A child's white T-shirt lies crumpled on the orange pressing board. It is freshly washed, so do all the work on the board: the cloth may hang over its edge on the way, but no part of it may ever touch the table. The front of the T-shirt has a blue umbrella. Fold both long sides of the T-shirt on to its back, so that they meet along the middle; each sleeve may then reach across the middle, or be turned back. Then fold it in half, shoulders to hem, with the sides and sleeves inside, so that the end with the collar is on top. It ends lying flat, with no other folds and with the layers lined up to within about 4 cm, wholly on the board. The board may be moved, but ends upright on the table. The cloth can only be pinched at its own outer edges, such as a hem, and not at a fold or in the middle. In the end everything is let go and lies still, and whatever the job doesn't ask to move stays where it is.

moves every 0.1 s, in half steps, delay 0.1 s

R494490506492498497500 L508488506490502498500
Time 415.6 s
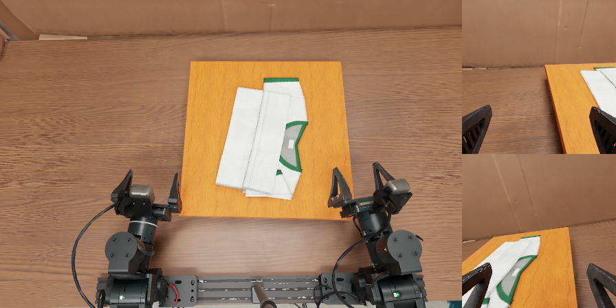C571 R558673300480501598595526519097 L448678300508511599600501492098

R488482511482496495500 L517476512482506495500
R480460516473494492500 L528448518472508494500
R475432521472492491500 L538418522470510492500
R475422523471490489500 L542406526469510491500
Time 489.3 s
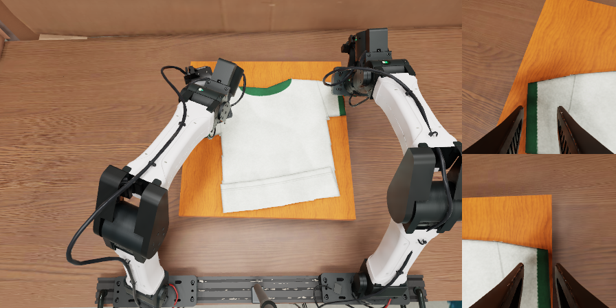C571 R563697364494589546600508497033 L472694347476586545594509533033

R506510492505500487500 L482548490490504504500
R507500496506500489500 L485540487490506504500
R508498500506500492500 L486536486490506504500
R508500500506500492500 L489534486491506503500
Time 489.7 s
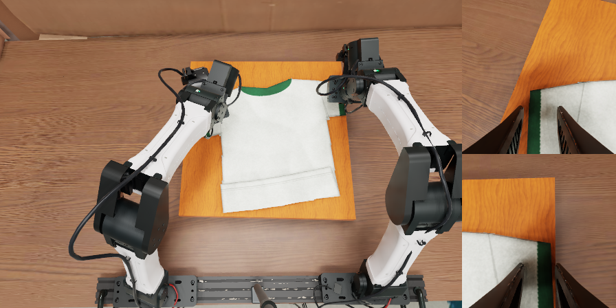C571 R563701362498589546600504497033 L470697349476586545594509534033

R508504500504500493500 L492538486491506503500
R507508499502500493500 L490540484489506503500
R507512499502500493500 L492538486489506503500
R506512497502500493500 L493532484489506503500
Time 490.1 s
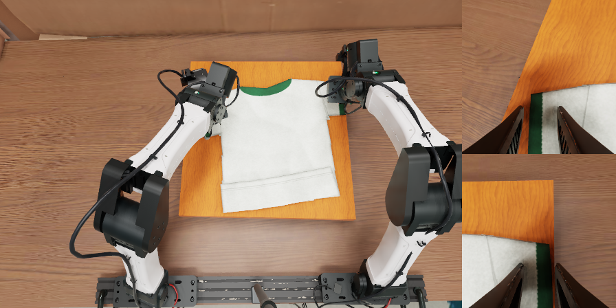C571 R563701362499588548600503497033 L469700349475586545594509534033

R506512494 L496528482490506501500
R507512493 L498524483490506501500
R507512493 L498524483490506501500
R507512493499500496467 L498522483490506501467
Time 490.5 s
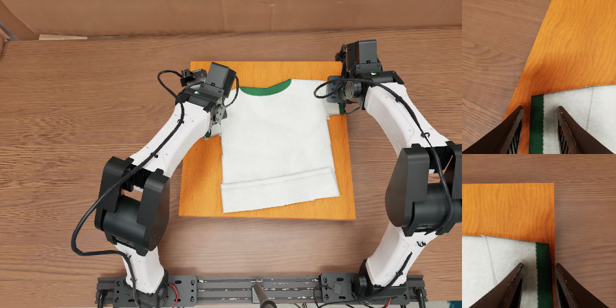C571 R563701363500587548600502497033 L469701349475586545594510534033

R507512493497500497467 L498522483490506501467
R506516492494498497488 L499518484493504501489
R503514494496498498489 L500516486494504500489
R502514496496500498489 L499514487494502500489
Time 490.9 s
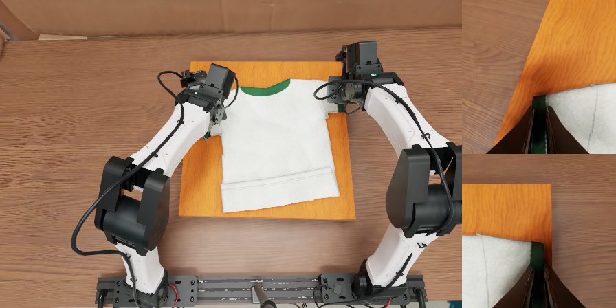C571 R563701363501587549600500497012 L468701349475586544594511532011

R502512496 L499514487494502500490
R502512496 L499514487494500500490
R500512497 L499512487
R500512497 L497512489494500500490
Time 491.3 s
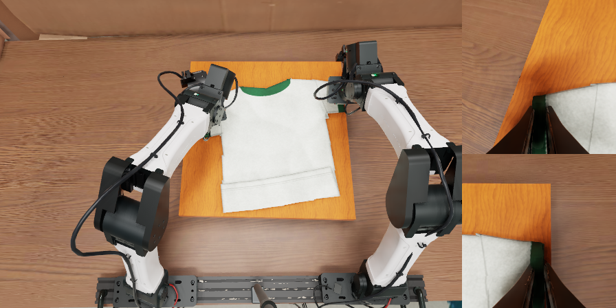C571 R564701363502587549600500497012 L468701349475586545594511532011

R500512497 L497512489
R500512497 L497512489494500500490
R500510497 L497512489494500500490
R500510497 L497512489
R500510497 L497512489
R499508499 L497512489494500500490
R500510497 L497512489
R500508497 L497512489494500500490
R499508499 L497512489
R500508497 L497512489494500500490
R500508500 L497512489
R499508499 L497512489
R499508499 L497512489
R500508500 L497512489
R500484494506502506490 L500488492501502501490
R499460490514504509490 L502466496508504500490
R495424480524506516490 L503428503521508499490
R492386480535508522490 L507392510534510498490
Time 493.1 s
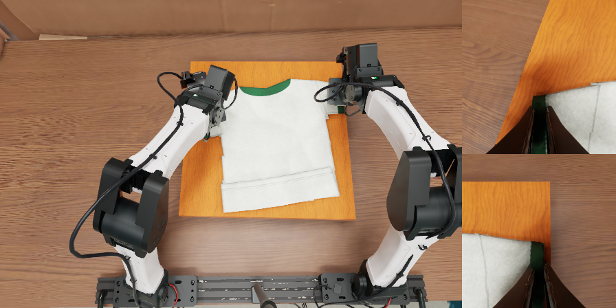C571 R564701360501586550600501496012 L468701347476586545595511530011

R490350484546508528490 L508358514544510497490
R494352503545506524490 L508370517540508498490
R498330504550506524490 L501366513540506501490
R504328490553504524490 L493370501540506504490
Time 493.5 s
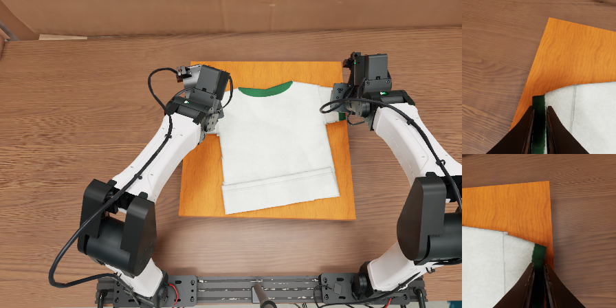C571 R563693356496581558599509493012 L468689349480579557596505527011

R506354489545502521490 L492390497534504504490
R508342482548500521490 L488374490538504505490
R508336470552496522490 L483366483542504507490
R506358475545496518490 L485388484534502506490
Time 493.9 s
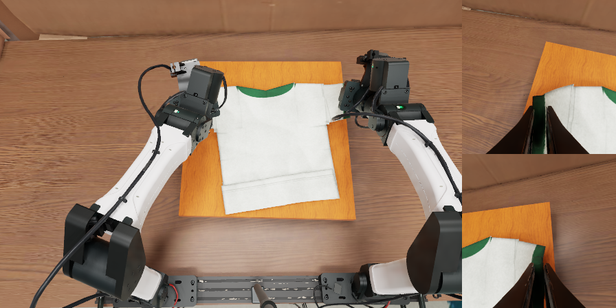C571 R564680351490571570598520494012 L467677347482570569597502523011

R506344469549494517490 L484376480537504507490
R505340462552490517490 L481372474539504509490
R508328445556488518490 L475358463544504511490
R504346460549490514490 L481378471537500507490
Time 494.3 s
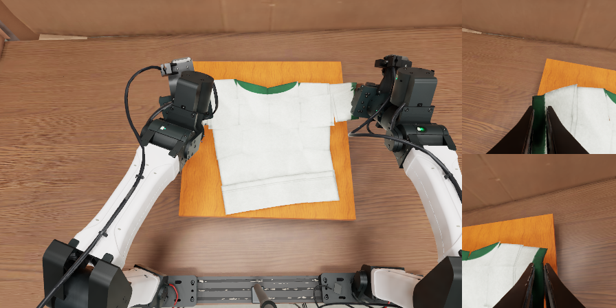C571 R566669346484560579596527498012 L465666344483561578598502520011

R497352450551490515490 L484382463538500508490
R494358439552488520490 L486388453539502509490
R495350416557488525490 L486380433544502511490
R492364436549490520490 L487392449535500508490
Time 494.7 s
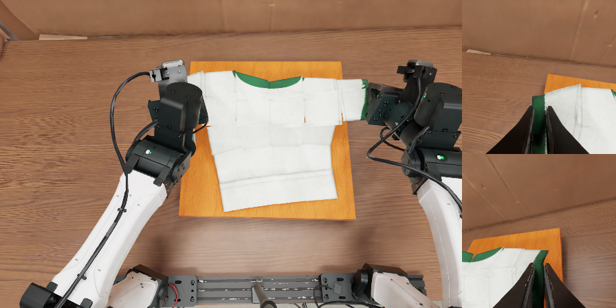C571 R568654338477539589593536508012 L463652337484545588599503516011

R485370429548486518490 L486394444537498507490
R484374419548484518490 L486398436537498507490
R485362401553482518490 L486390419542498507490
R482374420545484512490 L486400439537496504490
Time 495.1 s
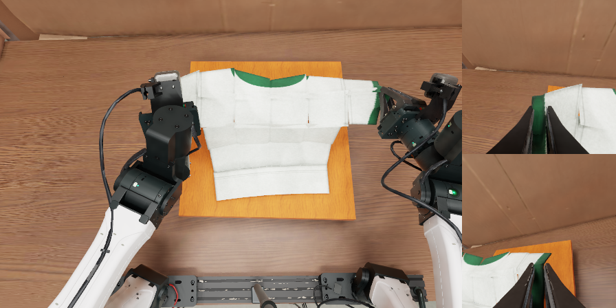C571 R568643328471520594588543518012 L462641329486531594599504514011

R478380416544480508490 L482402437535494502490
R480384409542478507490 L482406432532494502490
R480368395547478505490 L482392418534496498490
R472384413538480502490 L480402436530494496490
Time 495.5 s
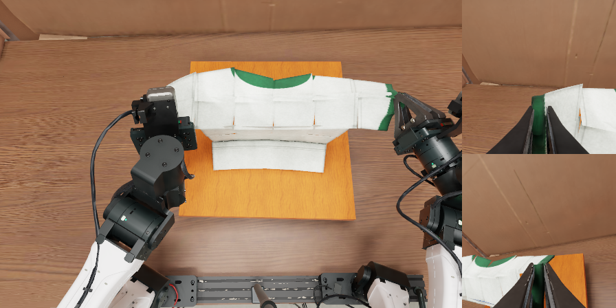C571 R569633320466505594585545528012 L462632321486519597599505513011

R468390412534478501490 L478400436528494495490
R472382410531480501490 L480392433524498494490
R473368402530480499490 L479370420526504489490
R467386419524482496490 L475378436526500486490
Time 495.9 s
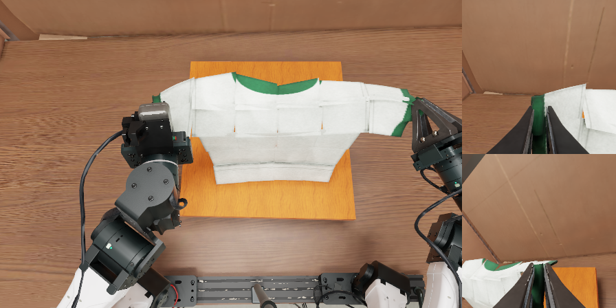C571 R570621310460491591580546539012 L462622312489510599599506510011

R458372410523486489490 L473374431524504482490
R459366399522490485490 L478380424520508484490
R461384413522494482490 L480396439517506483490
R451400417516496479490 L472398438519504479490
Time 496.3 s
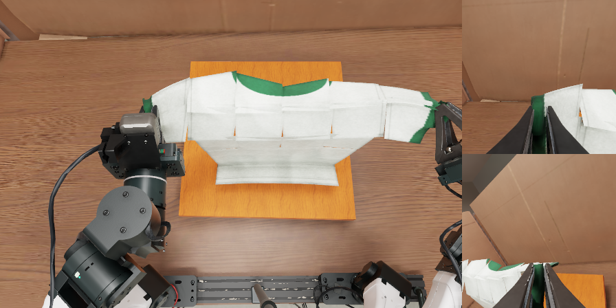C571 R570609302458487590578545543012 L463611305495505600600503505011

R451410420510500479490 L470408440515506481490
R455418430515502478490 L474422450515504481490
R449434441516498479490 L471434461515500481490
R452452455513496482490 L472452471512498483490
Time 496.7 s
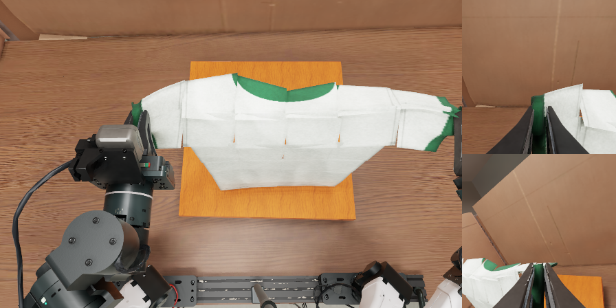C571 R569602296458487590580543543012 L462603299500502600600500500011

R457456461513500482490 L474454475510496485490
R458456462513500482490 L474454475510498485490
R458454462515502481490 L474454475512498483490
R464458468515502483490 L476464481509498486490
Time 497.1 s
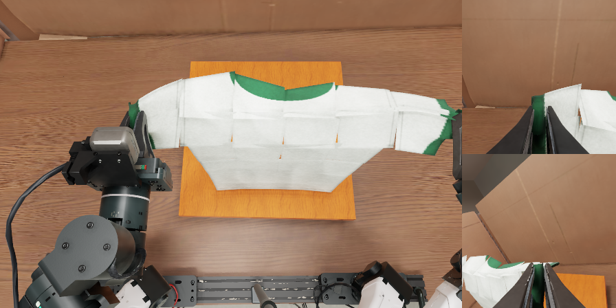C571 R568600294457487590580542544012 L461601298500501600600499500011

R479476481509500489490 L485478487506498489490
R494494494 L496490496503498494490
hold
hold
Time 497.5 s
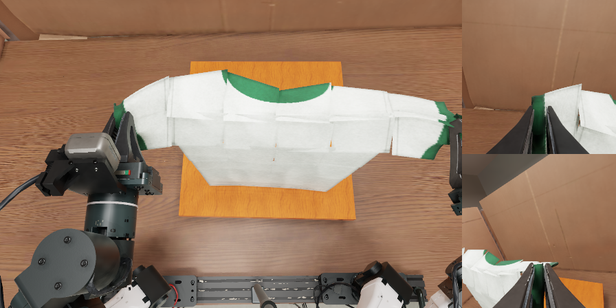C571 R564596291457486589582534546012 L459597296498498600600494502011

hold
hold
hold
hold
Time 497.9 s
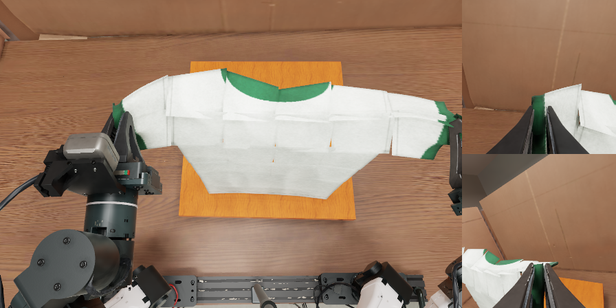C571 R564596291457486589582534546012 L459597296498497600600493502011

hold
hold
hold
hold
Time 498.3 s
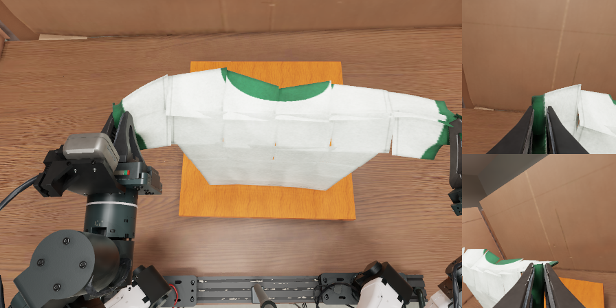C571 R564596291457486589582534546012 L459597295498497600600493502011

hold
hold
hold
hold
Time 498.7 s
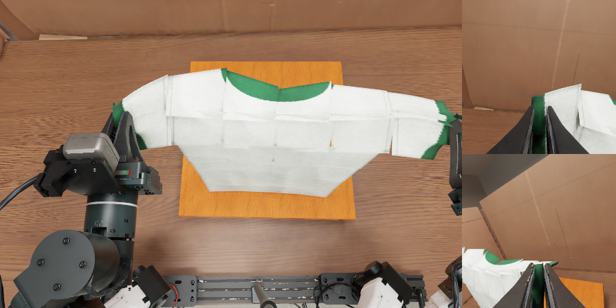C571 R564596291457486589582534546012 L459597295498497600600493502011

hold
hold
hold
hold
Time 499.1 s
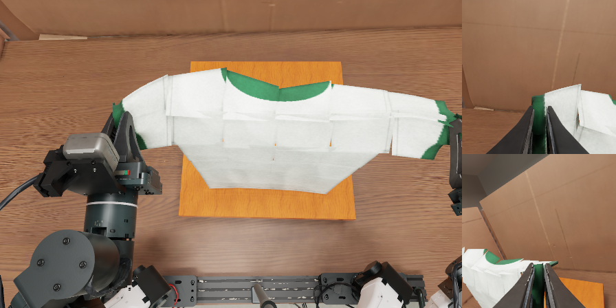C571 R564596291457486589582534546012 L459597295498497600600493502011

hold
hold
hold
hold
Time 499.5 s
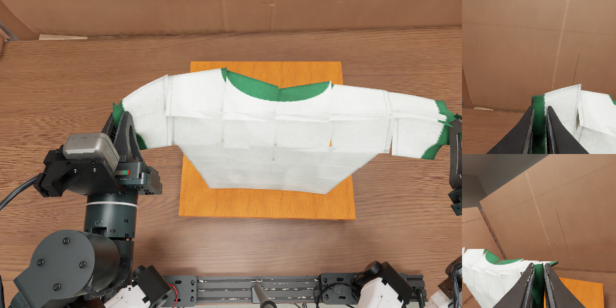C571 R564596291457486589582534546012 L459597295498497600600493502011

hold
hold
hold
hold
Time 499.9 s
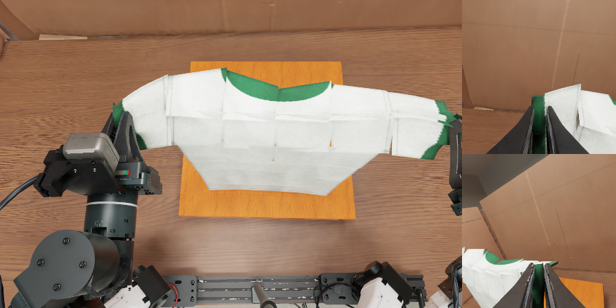C571 R564596291457486589582534546012 L459597295498497600600493502011

hold
hold
hold
hold
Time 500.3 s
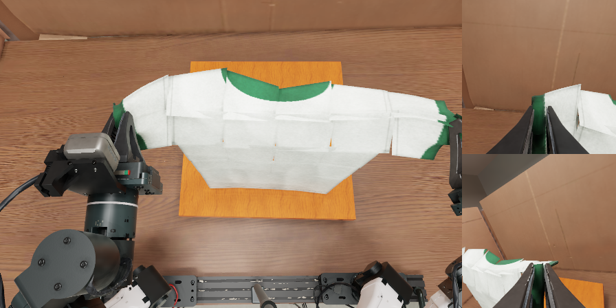C571 R564596291457486589582534546012 L459597296498497600600493502011

hold
hold
hold
hold
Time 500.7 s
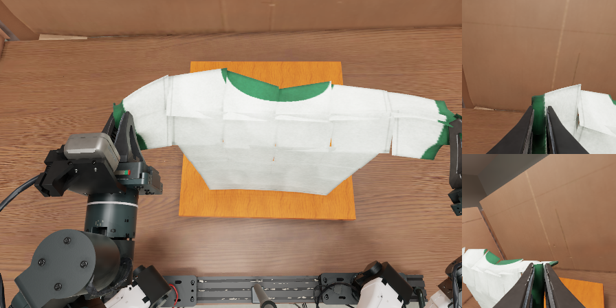C571 R564596291457486589582534546012 L459597296498497600600493502011

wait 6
R501522507 L500522506
R502544514 L500544514
R504564530501502501490 L499564525497502500490
R505572543501502501490 L495566532
R509560544503506500490 L501554530499506499490
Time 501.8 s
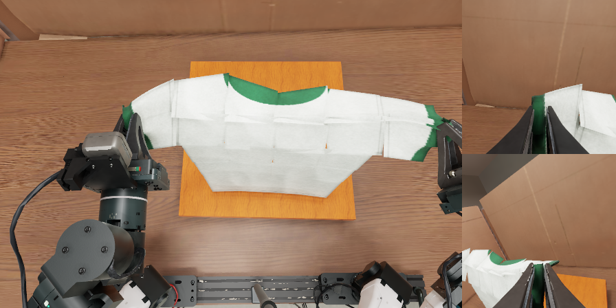C571 R563605294454486588580537547012 L458607300495498600600494505011

R513552554501510499490 L506550541496508498490
R514548564499510499490 L509544553494508497490
R517546567496508498490 L509540553494508497490
R522554578490510498490 L515546563490510498490
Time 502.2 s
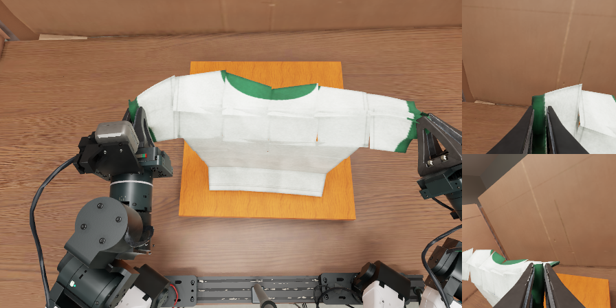C571 R563613302455486588579539547012 L458615308494501600600494506011

R518554582489510497490 L513548565489508497490
R511546572492510494490 L510540560490508496490
R511548572492512494490 L508544561489506494490
R510550574489512494490 L507544562489506494490
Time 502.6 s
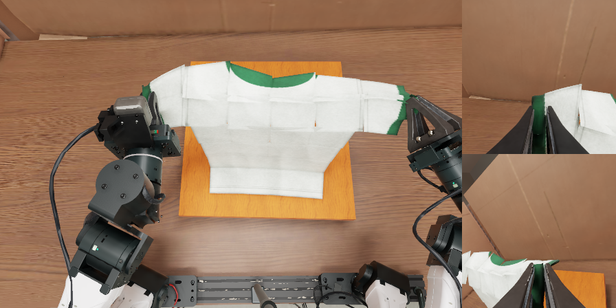C571 R564620312457491590580542543012 L459622318496507600600494505011

R508548567489510494490 L504538557489504494490
R508550570487510493490 L503542558487504495490
R505548569487510493490 L501542562487504493490
R503540564489508491490 L500534558490504493490
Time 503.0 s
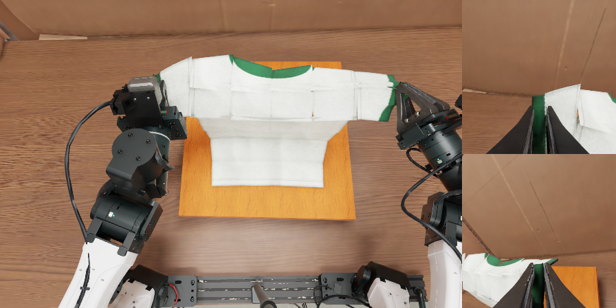C571 R566629323460500592582545535012 L460631328497515599600494504011

R503534564489508491490 L500534558489504491490
R501530565489508491490 L501528559489506491490
R500522561492506491490 L500520555490504490490
R500526561490506493490 L500514558492506488490
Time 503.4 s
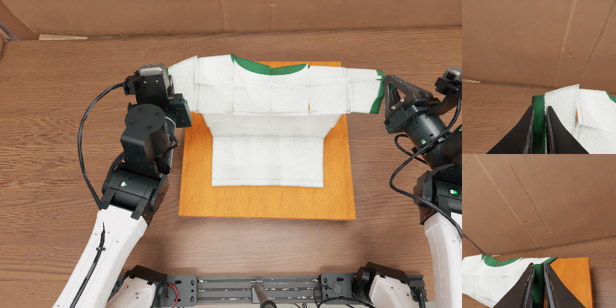C571 R566639333464511593583548527012 L461642338498526596600493504011

R500528564489504494490 L500512561493506487490
R497524561490502493490 L499510557493506487490
R497530561489502494490 L500520558490506487490
R494532564487502493490 L500520561489506486490
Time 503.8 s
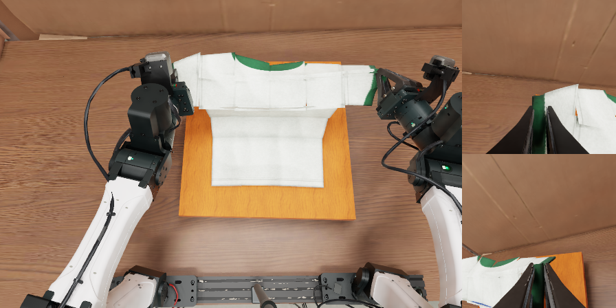C571 R568648343467521592585550519012 L461651348501536593599489503011

R493532559487502493490 L500516558490504487490
R494536561485502493490 L500522558489504486490
R494540564483500494490 L499528559486504486490
R494534561486500494490 L496526556486502486490
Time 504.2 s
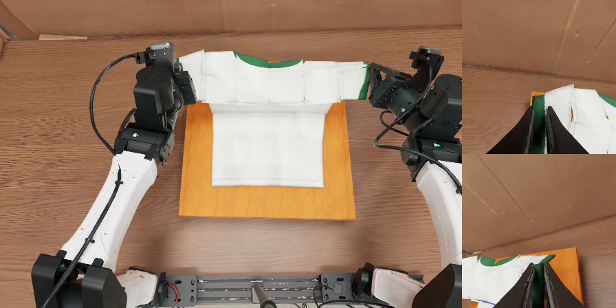C571 R568657352469531590585551511012 L462659357505544590599484503011

R492542558483500494490 L496532556483504485490
R492546558482500495490 L497534558485504484490
R490540554485498495490 L497528555486504486490
R490548556483498494490 L497538552485502484490
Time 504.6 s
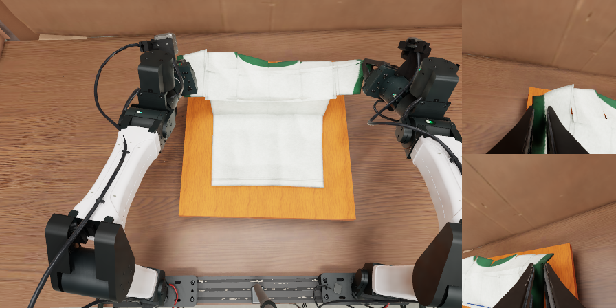C571 R569666360471542586586552503012 L462669365508554584598480504011

R489552558480498494490 L499540557483502485490
R487546553483498494490 L497534552485502484490
R486552552483498494490 L496540551485502484490
R487556553482500492490 L496544551485500481490
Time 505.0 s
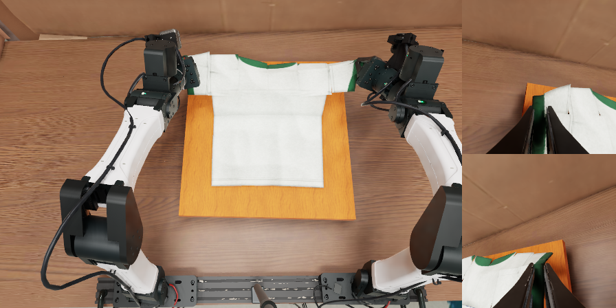C571 R569675367473552581586551496012 L463678371511561578597476505011

R486552552483500494490 L496540548486500483490
R486556544483500494490 L496544542486498483490
R486550538486502494490 L496540537489498483490
R485546534489502494490 L496532534492496483490
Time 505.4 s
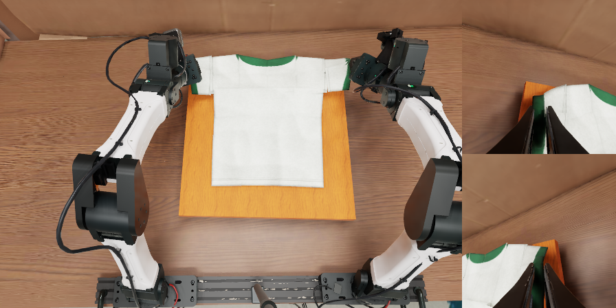C571 R569685373476561576587548489012 L463688377515568572595470508011

R484540529489502494490 L494528528493496484490
R485530522493500496490 L492516524496496487490
R484522521494500497490 L491508522497498489490
R485520519494500497490 L491504522497498489490
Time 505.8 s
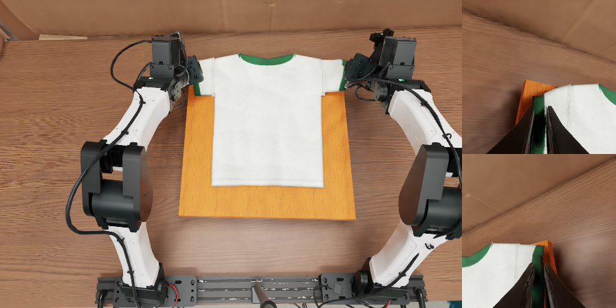C571 R569692376479566572588545484012 L464695379518570569593466511011

R483518519 L490504521499498490490
R483522517496500498490 L490508518499496490490
R481522515493500498490 L490508518497496491490
R483520517 L491508520499496490490
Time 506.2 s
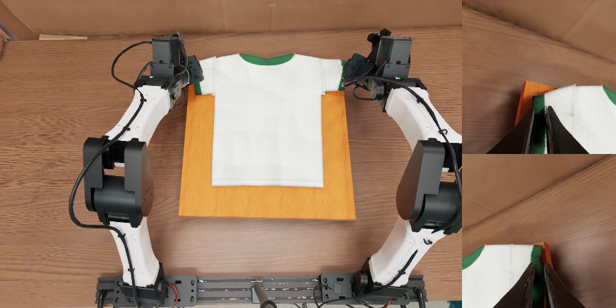C571 R569694377481568571588543482012 L464697380519571568592464512011

R483518517496500498490 L490504521499498490490
R483514514 L488502517500498492490
R483510514 L487500515500498494490
R481504512 L487500512
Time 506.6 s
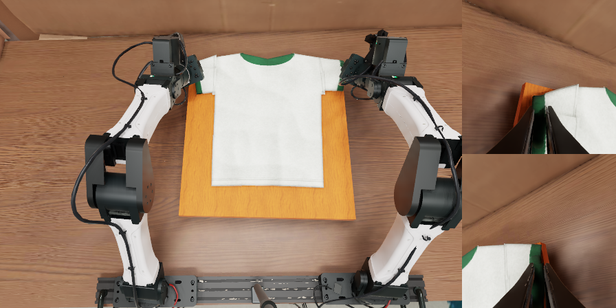C571 R569696378483569570589542480012 L465698382521571567591461513011

R483502511 L490500512
R483504511 L490498512
R481504509 L488498514
R484504507 L488498508
